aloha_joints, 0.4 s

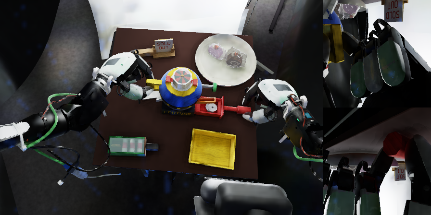R joints -55 -51 61 29 36 -53, 423 -212 19, -3 87 -49, -100 -1 4, 19, tips 46 94 67, 47 49 71, 21 76 6, 35 74 -10, 48 73 -25. L joints 40 -57 55 -40 -35 53, 448 72 96, -1 -94 -33, 100 -1 0, 13, tips 32 -89 70, 31 -50 73, 20 -73 13, 36 -71 1, 49 -73 -16. Camera 131 19 767, 35 3 -94, 7 -100 0
[0.692, -0.990, 0.961, -0.705, -0.614, 0.928, 0.13, 0.032, -0.089, 0.070, 0.031, -0.050, 0.073, 0.020, -0.073, 0.013, 0.036, -0.071, 0.001, 0.049, -0.073, -0.016, -0.961, -0.897, 1.060, 0.513, 0.623, -0.918, 0.21, 0.046, 0.094, 0.067, 0.047, 0.049, 0.071, 0.021, 0.076, 0.006, 0.035, 0.074, -0.010, 0.048, 0.073, -0.025]

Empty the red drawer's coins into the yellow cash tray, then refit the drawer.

[0.692, -0.986, 0.957, -0.719, -0.625, 0.944, 0.00, 0.032, -0.089, 0.070, 0.031, -0.050, 0.073, 0.020, -0.073, 0.013, 0.036, -0.071, 0.001, 0.049, -0.073, -0.016, -0.973, -0.891, 1.074, 0.489, 0.632, -0.883, 0.00, 0.046, 0.094, 0.067, 0.047, 0.049, 0.071, 0.021, 0.076, 0.006, 0.035, 0.074, -0.010, 0.048, 0.073, -0.025]
